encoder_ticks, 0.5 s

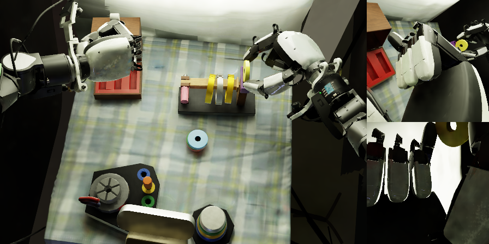R joints -27 -64 89 -21 28 6, 555 -143 143, -4 98 -21, -100 -5 -8, 43, tips 42 106 69, 45 38 74, 27 75 4, 41 71 -10, 53 70 -27. L joints 23 -66 91 81 -43 62, 611 153 147, 75 7 -65, 9 -100 0, 39, tips 18 -104 83, 18 -39 84, 19 -74 17, 37 -73 8, 51 -74 -6. Camera 11 -50 1016, 43 4 -90, 8 -100 0
1741,1321,3062,1808,2371,2115,43,42,106,69,45,38,74,27,75,4,41,71,-10,53,70,-27,2313,1298,3081,2972,1561,2752,39,18,-104,83,18,-39,84,19,-74,17,37,-73,8,51,-74,-6

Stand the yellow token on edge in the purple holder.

1719,1308,3077,1828,2391,2104,29,42,106,69,45,38,74,27,75,4,41,71,-10,53,70,-27,2313,1298,3081,2972,1561,2752,44,18,-103,83,18,-40,84,19,-74,17,37,-73,8,51,-74,-6
